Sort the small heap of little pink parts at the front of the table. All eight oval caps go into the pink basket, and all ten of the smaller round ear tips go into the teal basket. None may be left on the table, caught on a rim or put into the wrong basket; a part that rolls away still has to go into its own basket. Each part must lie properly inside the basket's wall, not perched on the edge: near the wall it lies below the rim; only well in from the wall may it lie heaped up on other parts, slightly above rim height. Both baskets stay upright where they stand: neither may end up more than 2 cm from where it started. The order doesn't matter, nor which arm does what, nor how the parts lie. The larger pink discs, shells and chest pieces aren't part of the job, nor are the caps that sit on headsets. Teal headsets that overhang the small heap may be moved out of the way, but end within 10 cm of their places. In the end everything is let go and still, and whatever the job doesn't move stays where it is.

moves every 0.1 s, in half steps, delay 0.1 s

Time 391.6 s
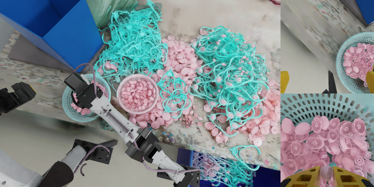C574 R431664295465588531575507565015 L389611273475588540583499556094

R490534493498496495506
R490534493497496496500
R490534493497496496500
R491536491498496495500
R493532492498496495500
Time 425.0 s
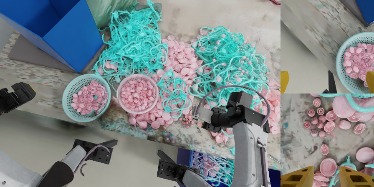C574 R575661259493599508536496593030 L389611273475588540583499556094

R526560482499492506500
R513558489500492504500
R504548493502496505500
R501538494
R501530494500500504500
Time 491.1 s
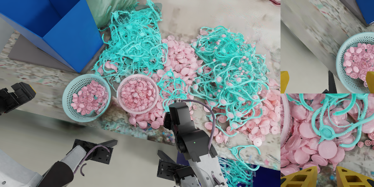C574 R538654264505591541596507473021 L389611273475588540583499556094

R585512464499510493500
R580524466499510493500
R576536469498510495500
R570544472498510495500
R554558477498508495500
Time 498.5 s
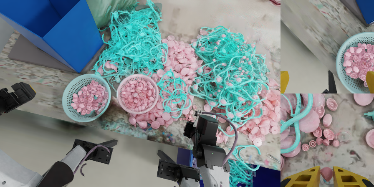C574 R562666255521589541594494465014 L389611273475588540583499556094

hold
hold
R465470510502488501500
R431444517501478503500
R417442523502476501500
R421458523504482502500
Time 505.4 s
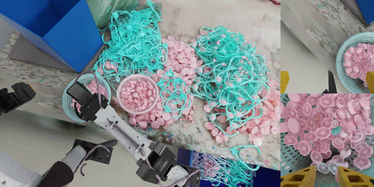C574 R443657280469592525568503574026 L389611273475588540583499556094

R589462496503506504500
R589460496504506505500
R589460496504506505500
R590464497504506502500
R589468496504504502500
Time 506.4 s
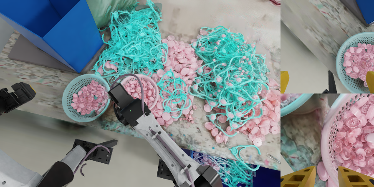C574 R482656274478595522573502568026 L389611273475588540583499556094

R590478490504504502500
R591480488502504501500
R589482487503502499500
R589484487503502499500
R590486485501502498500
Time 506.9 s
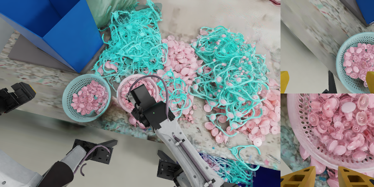C574 R501655271481596521576501565026 L389611273475588540583499556094

R590484485
R588486484503502499500
R586486483503500499500
R586488483501500498500
R588490484501500498500
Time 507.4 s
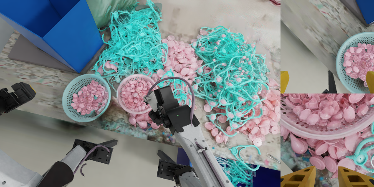C574 R519655268484597519578501562026 L389611273475588540583499556094

R586490483501500498500
R585490482504500497500
R585490482504498497500
R585490482504498497500
R585492482502498496500
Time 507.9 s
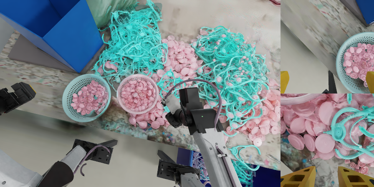C574 R538655265488598517581500559026 L389611273475588540583499556094

R585492482
R584494480502498496500
R583500481
R581508480502498496500
R579514479500498496500
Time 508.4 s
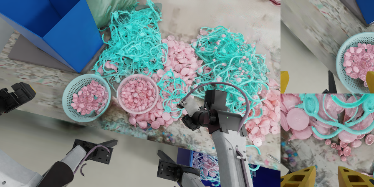C574 R555656263490598516582499557026 L389611273475588540583499556094

R569534483
R561554488498498495500
R555564487
R539566487496500495500
R526562489496500495500
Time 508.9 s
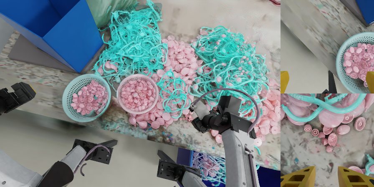C574 R567665260493598516583497556026 L389611273475588540583499556094

R515556490
R514546492497504496500
R514536492497506496500
R514528492497506496500
R511524492497506496500
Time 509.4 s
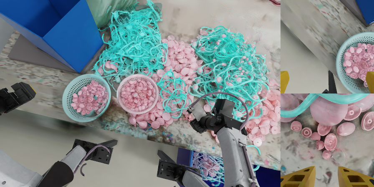C574 R569676260494599515582496557026 L389611273475588540583499556094

R510522494
R510520494
R510520494
R507520495
R507516495
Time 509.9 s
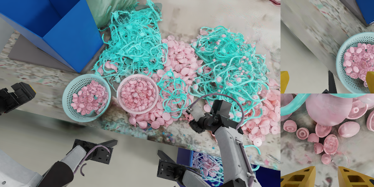C574 R569680260495599515582496557026 L389611273475588540583499556094

R507508495
R509504496
R509502496
R509502496
R509502496
R508502498
R505500498
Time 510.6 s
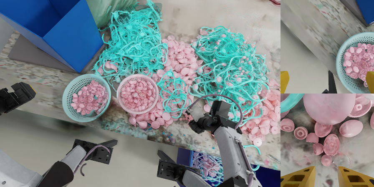C574 R570681259495599514582496557026 L389611273475588540583499556094

hold
hold
hold
hold
hold
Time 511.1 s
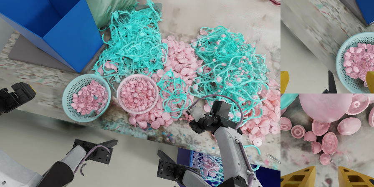C574 R570681259496599514583496555026 L389611273475588540583499556094

R499508502498504504500
R496516503496510507500
R496516503496510507500
R495514504498512508500
R495514504499512506500
R495514504498512508500
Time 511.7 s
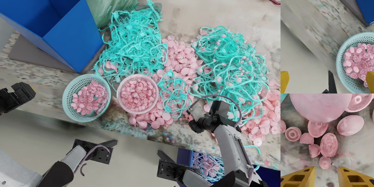C574 R571684259495599512586498551026 L389611273475588540583499556094

R494516503496508507500
R494516503496504507500
R494510506
R494504506
R494504506
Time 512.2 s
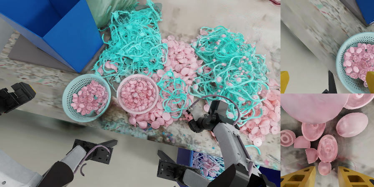C574 R571686259494599509589501546026 L389611273475588540583499556094

R494504506
R494504506
R494504506
R494504506
R494504506
R494504506
R494504506
R494504506
R494504506
R494504506
R493500508503500504500
R494496511505498503500
R493498508
R494502506503498504500
R494502506
R494502506
R493502508
R494502506
R494502506
R494502506
R494502506
R494502506
R494502506
R494502506
R494502506
R494502506
R494502506
R495502504501498503483
R498502504500498500483
R500488500503500499493
R502476501505500498500
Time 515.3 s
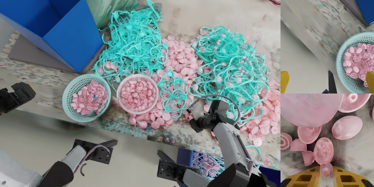C574 R571686260494599511589500546013 L389611273475588540583499556094

R500454496509500496500
R500434491515502494500
R504390497515502492505
R504364502512500495500
R508392514512500495500
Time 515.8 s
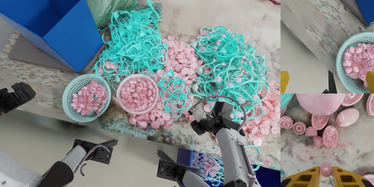C574 R570677256494599511589500546013 L389611273475588540583499556094

R513430526515500492500
R506466510509500496500
R503474504506500497500
R503474506507500495500
R503474506507500495500
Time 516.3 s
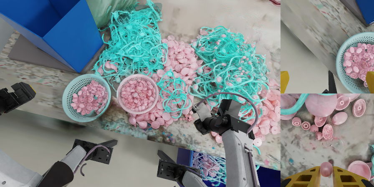C574 R571669258495599514589498545013 L389611273475588540583499556094

R505476507507500495500
R503482506505500496500
R503492504
hold
hold
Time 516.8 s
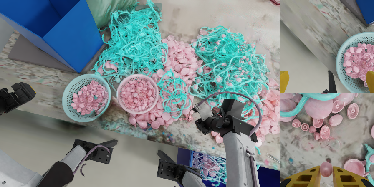C574 R571666259497598517589495545013 L389611273475588540583499556094

hold
R468472508502494501500
R435444515504488502500
R417440528508486502500
R417454532511488501500
R419472524507492504500
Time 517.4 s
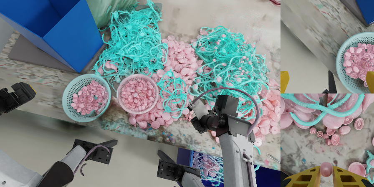C574 R560657262495598520585494553013 L389611273475588540583499556094

R415488518504492505500
R416492520504492505500
R415496522504494505500
R418498526505494503500
R417500528505494503500
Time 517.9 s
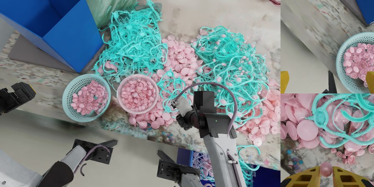C574 R542655266490597522580494560013 L389611273475588540583499556094

R418504526504494502500
R418510526501494503500
R418512526501494503500
R417512528502494501500
R417510528502492501500
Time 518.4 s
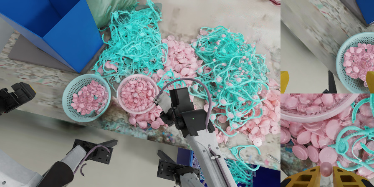C574 R524654270486596525574494567013 L389611273475588540583499556094

R417512528502492501500
R418512526502492501500
R416512525503492499500
R415512527503492499500
R415514527504492500500
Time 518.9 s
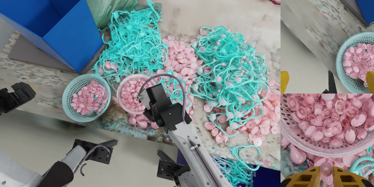C574 R506654275482595526568493573013 L389611273475588540583499556094

R417514528504492500500
R416514525503492499500
R413514526503490499500
R413516526503490499500
R413516526503490499500
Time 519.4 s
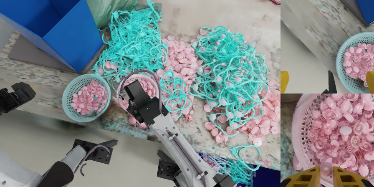C574 R490654279478594528563492577013 L389611273475588540583499556094

R413518526504490500500
R413518526504488500500
R411520525503488499500
R411520525503488499500
R412522523504488497500
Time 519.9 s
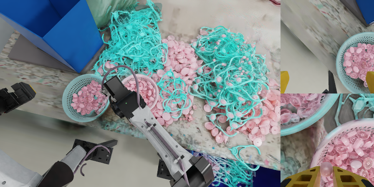C574 R472653285473592530557490582013 L389611273475588540583499556094

R414524519502488496500
R414524519502488496500
R414530519502488496500
R414534519504488497500
R415540518502486496500
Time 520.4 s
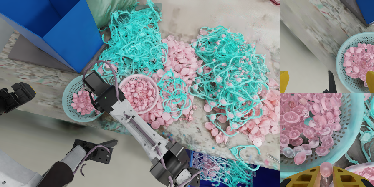C574 R454653290469590531550488586013 L389611273475588540583499556094

R424552514503486495500
R437560511503488495500
R451564507501488494500
R459558508503490495500
R466550509502490496500
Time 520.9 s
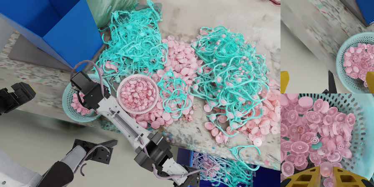C574 R440659293466589530545487588013 L389611273475588540583499556094

R470544504502490496500
R474544502502490496500
R478546499500492496500
R479548497500492496500
R479550497500492496500
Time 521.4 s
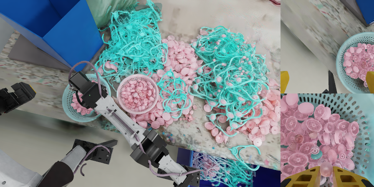C574 R437661294465589531544486589013 L389611273475588540583499556094

R481550497500492496500
R484548496499492493500
R488546493499492493514
R489544494499494493514
R492540493498494495509
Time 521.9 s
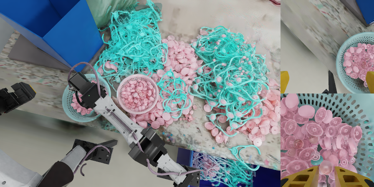C574 R435663295464588531543485589026 L389611273475588540583499556094

R492540493498494495500
R495540493497494494500
R498540492496496491500
R499532493497496494500
R500514496
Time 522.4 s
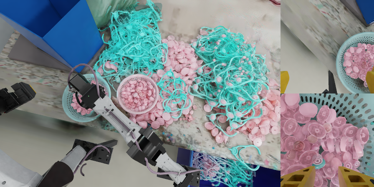C574 R434668294466589529540485590026 L389611273475588540583499556094

hold
R502494501
R502496501
R502494501
R502494501
R502496501
R502496501
R502496501
R502496501
R502496501
R502496501
R522458496
R543418492
R564404487503504504500
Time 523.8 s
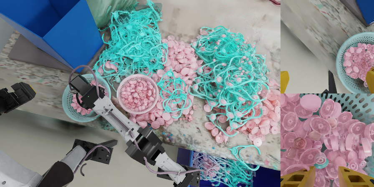C574 R436669292468591527539486591026 L389611273475588540583499556094

R567394493506508510500
R577408496506512510500
R580442496503514506500
R583468490500514504500
R584478489498516504500
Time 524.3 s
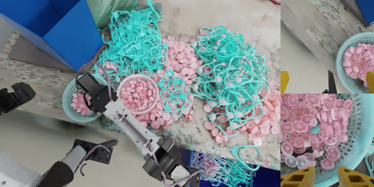C574 R452655288469590530544485589026 L389611273475588540583499556094

R588480489499516506500
R585478489501518507500
R586478488501518507500
R584482489501518507500
R585484487499518506500
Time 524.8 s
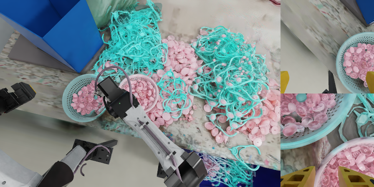C574 R469654285472591532551486585026 L389611273475588540583499556094

R585486487499518506500
R584488489501518507500
R582488488500518509500
R581490485498516508500
R579490484498514508500
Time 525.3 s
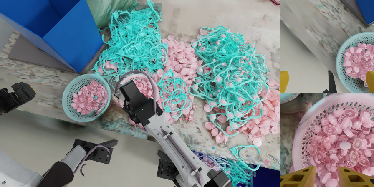C574 R488654282476591534561487578026 L389611273475588540583499556094

R579490484501514507500
R579492484501512507500
R578492486501512507500
R577494485499510506500
R577494485499510506500
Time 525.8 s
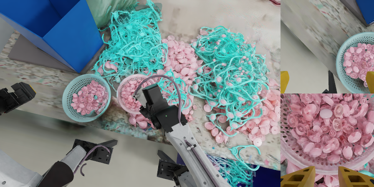C574 R507654278479591536570488570026 L389611273474588540583499556094

R577496480499510506500
R578498478497510505500
R576498478497508505500
R578498478497508505500
R576500478499506506500
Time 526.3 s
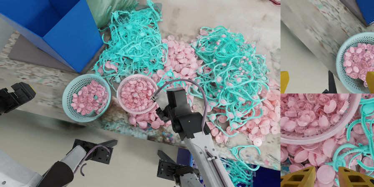C574 R527654275483591537579490561026 L389611273474588540583499556094

R575500479500506504500
R573500478500506504500
R573500478499506506500
R575500479499506506500
R572508480499506506500
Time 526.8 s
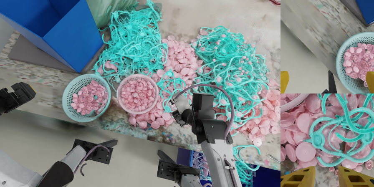C574 R543655271486592538584491553026 L389611273474588540583499556094

R570518481499504506500
R567522482499504506500
R555540487500504504500
R545558493499506506500
R537572491496506507500
